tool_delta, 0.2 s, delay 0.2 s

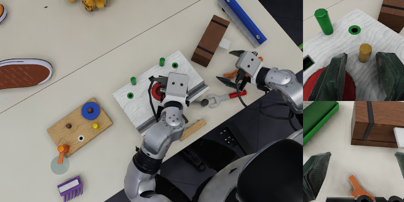R 233 716 295, -69 54 49, 48 -16 86, 82. L 73 681 234, 13 52 84, 99 0 -16, 35. Camera 771, 1 97 25, 100 -1 0

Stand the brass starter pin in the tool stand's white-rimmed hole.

R500500500 L507501501500503501501
